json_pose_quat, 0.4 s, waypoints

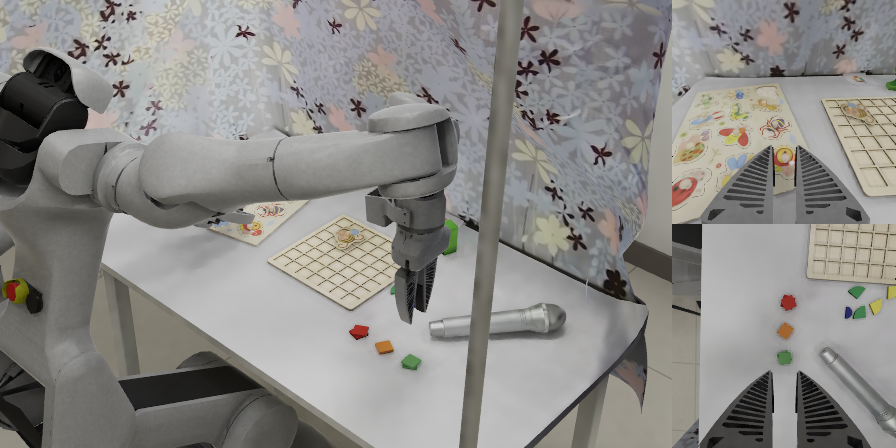R 407 -297 122, 0 0 -100, 100 7 0, 31. L 475 200 48, 82 -3 -58, -4 -100 0, 28. Camera -683 -1147 1235, 60 57 -57, 69 -73 0
{"right": {"position": [0.407, -0.297, 0.122], "rotation": [0.000, -0.684, -0.730, -0.001], "gripper": 0.031}, "left": {"position": [0.475, 0.200, 0.048], "rotation": [0.009, 0.888, -0.021, 0.460], "gripper": 0.028}}

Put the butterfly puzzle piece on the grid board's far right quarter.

{"left": {"position": [0.487, 0.199, 0.033], "rotation": [0.010, 0.888, -0.020, 0.460], "gripper": 0.030}}
